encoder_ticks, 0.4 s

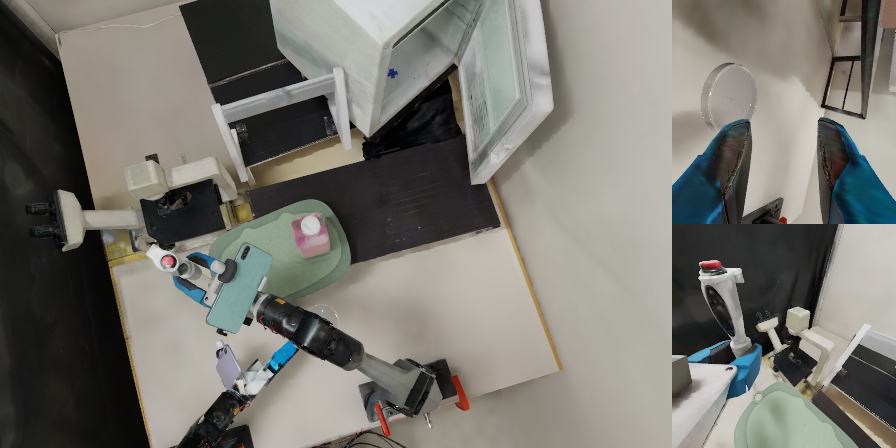R joints 44 95 -122 0 48 134, 391 104 444, 69 65 -32, 70 -71 5, 33. L joints -49 63 -18 10 -16 40, 202 -46 116, 48 -75 -45, 24 -38 89, 48. Camera 172 -140 1534, 20 -6 -98, -30 -96 0
2548,3128,665,2050,2589,3572,33,1485,2769,1840,2164,1863,2507,48

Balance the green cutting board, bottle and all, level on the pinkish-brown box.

2543,3071,867,2053,2444,3578,23,1485,2769,1840,2164,1864,2507,49
